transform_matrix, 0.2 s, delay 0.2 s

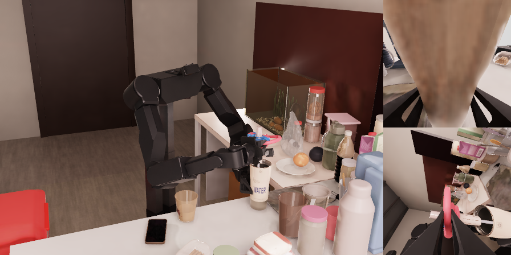R 620 -30 318, 5 100 3, 22 2 -98, 13. L 584 24 81, 86 -51 -1, -51 -86 -2, 76. Base. Camera 1376 -1250 896, -64 69 -34, 73 68 0
right matrix: 0.975 0.219 0.046 0.620 -0.052 0.024 0.998 -0.030 0.218 -0.975 0.035 0.318; gripper: 0.013
left matrix: 0.000 -0.508 0.862 0.584 -0.018 -0.861 -0.508 0.024 1.000 -0.015 -0.010 0.081; gripper: 0.076
base: 0.000 0.000 0.000

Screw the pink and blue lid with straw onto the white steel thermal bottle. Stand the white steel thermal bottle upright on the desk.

right matrix: 0.977 0.204 0.059 0.625 -0.064 0.013 0.998 -0.033 0.203 -0.979 0.026 0.297; gripper: 0.000
left matrix: 0.005 -0.458 0.889 0.579 -0.002 -0.889 -0.458 0.018 1.000 0.000 -0.005 0.082; gripper: 0.072
